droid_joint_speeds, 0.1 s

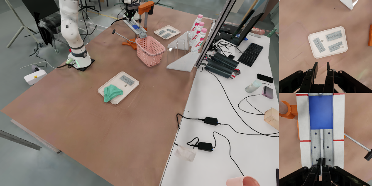R joints 43 19 32 -107 -11 123 114, 179 68 216, 0 -1 -100, -56 -83 1, 8. L joints -8 -1 0 -107 1 102 28, 535 460 371, -5 1 -100, -59 -81 2, 26. Camera 845 -1154 858, -22 54 -81, 90 44 5

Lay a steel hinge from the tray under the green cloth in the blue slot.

[-0.04, -0.12, 0.02, -0.06, 0.08, 0.01, -0.05, 0.75, -0.03, -0.06, -0.02, -0.44, 0.00, 0.38, 0.53, 0.75]
